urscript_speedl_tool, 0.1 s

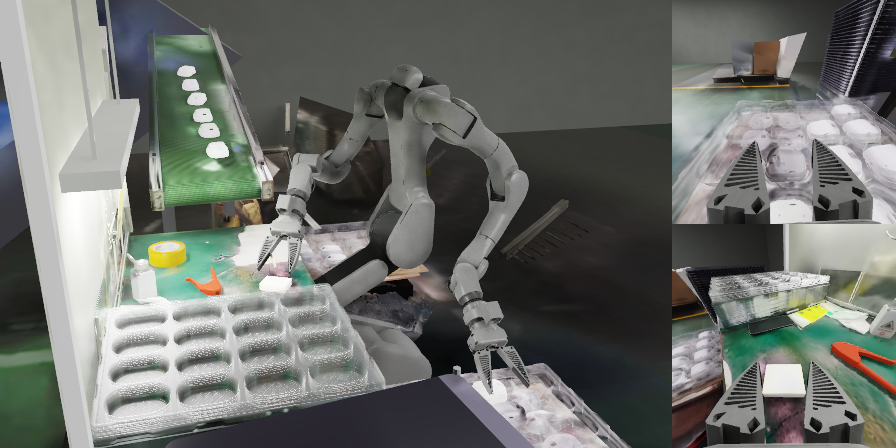R -175 735 1647, -21 57 -80, -97 1 26, 87. L 439 932 1353, 22 50 -84, -97 0 -26, 95. Camera 1064, 0 34 94, 100 0 0

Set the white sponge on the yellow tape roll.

speedl(in_tool([-0.008, 0.007, 0.020, -0.02, -0.07, -0.02]), a=5) # right
rq_move(30) # right
speedl(in_tool([0.000, 0.000, 0.000, 0.00, 0.00, 0.00]), a=5) # left
rq_move(50) # left
